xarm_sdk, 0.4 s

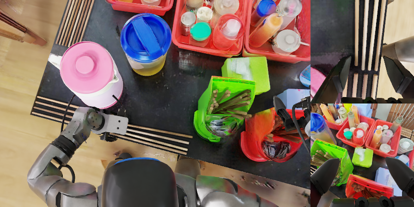R 191 -341 340, 79 16 -59, 17 -98 -3, 82. L 182 92 13, -15 -41 -90, -96 27 4, 58. Camera 89 -22 1031, 16 -2 -99, -10 -100 0
right.set_servo_cartesian([190.9, -341.2, 340.4, -177.1, -53.9, 7.7])
right.set_gripper_position(850)
left.set_servo_cartesian([181.9, 92.1, 13.3, 177.4, -26.1, -104.5])
left.set_gripper_position(601)

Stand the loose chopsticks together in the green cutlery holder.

right.set_servo_cartesian([190.9, -341.1, 340.6, -177.0, -54.0, 7.6])
left.set_servo_cartesian([181.6, 91.0, 11.9, 177.5, -25.6, -104.9])
left.set_gripper_position(414)
